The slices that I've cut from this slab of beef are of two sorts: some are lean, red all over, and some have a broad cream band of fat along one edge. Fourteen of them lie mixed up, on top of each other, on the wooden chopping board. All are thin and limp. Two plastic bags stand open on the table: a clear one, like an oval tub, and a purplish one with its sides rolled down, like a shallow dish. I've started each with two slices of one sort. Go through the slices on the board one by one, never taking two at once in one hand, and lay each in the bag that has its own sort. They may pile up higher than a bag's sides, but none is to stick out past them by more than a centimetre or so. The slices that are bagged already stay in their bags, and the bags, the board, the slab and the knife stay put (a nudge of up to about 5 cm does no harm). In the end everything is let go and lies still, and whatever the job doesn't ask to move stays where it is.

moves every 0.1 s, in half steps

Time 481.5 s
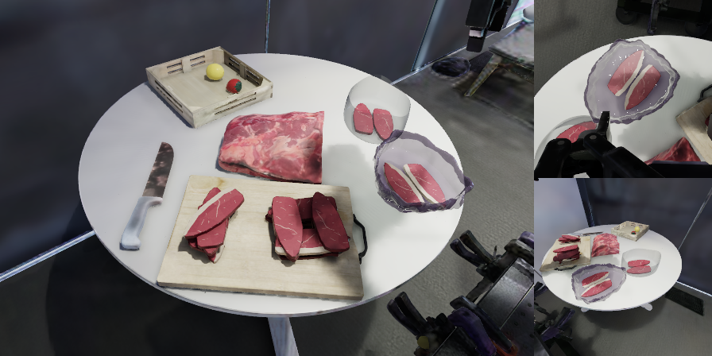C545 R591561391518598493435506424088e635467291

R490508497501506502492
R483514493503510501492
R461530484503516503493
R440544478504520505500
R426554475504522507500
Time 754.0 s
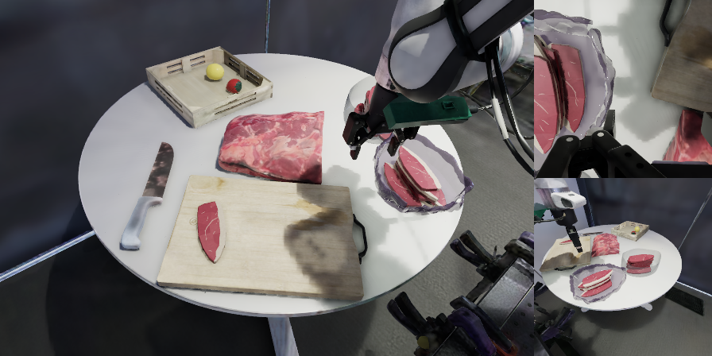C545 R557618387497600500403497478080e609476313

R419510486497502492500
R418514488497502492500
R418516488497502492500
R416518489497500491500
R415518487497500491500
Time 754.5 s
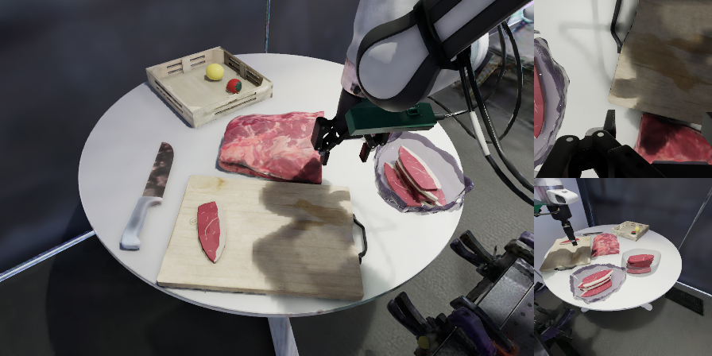C545 R543618381497600500402497479080e604477312

R413518488497502491500
R413518488497502492500
R413518488497502492500
R413518488499502492500
R411518488499502492500
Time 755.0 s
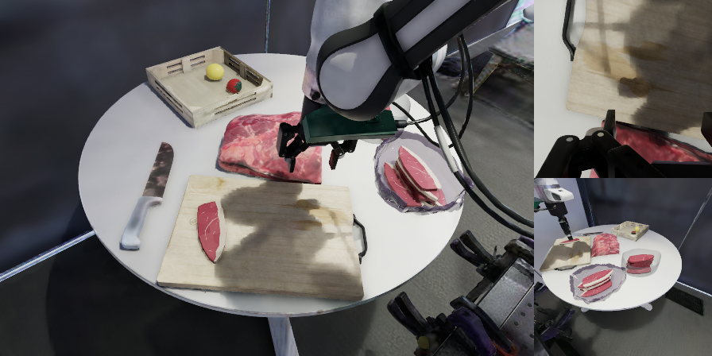C545 R525618375496600500402496481080e597481311

R411520486499502490500
R411520486499502490500
R411520488499502490500
R411522488499502492500
R411522488499502492500
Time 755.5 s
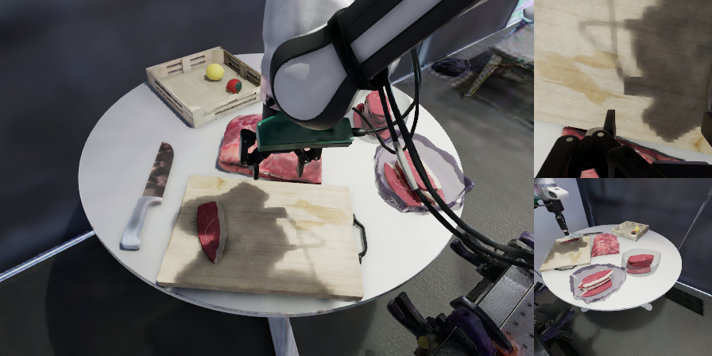C545 R510617370497600499402497482080e591484311

R411524488499502492500
R409526489499502492500
R409530489499502492500
R409534489499502490500
R435534497499500490500
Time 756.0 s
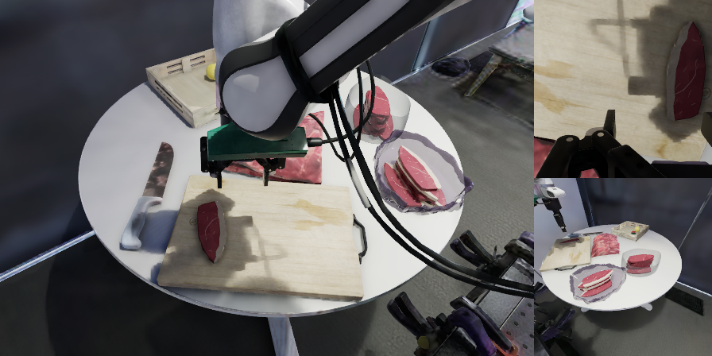C545 R492618364496600499401496484080e583491310

R441538499501500491500
R448540501501500491500
R449540499501500491500
R460536501501500491500
R470540504501500491500
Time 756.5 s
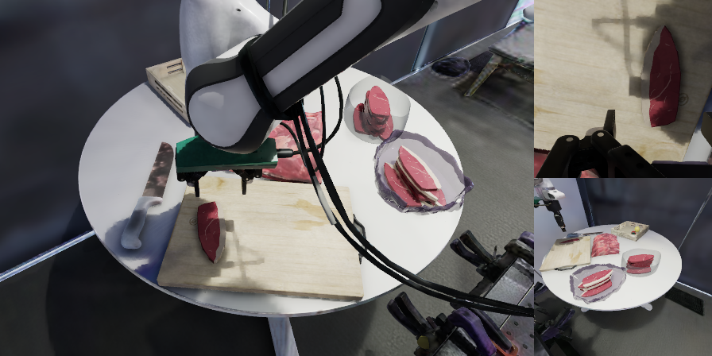C545 R484621361497600499401497484080e577496310

R479542505499500492500
R483542506499500492500
R485542505499500492500
R485540505499498492500
R485538505499498492500
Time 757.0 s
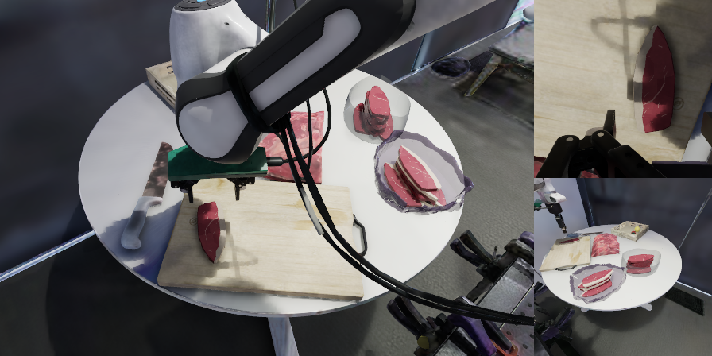C545 R481625361497600499401497484080e575500311

R485538505499500492500
R487536505499500492500
R491532505499500492500
R496528506500500494500
R498524505500498494500
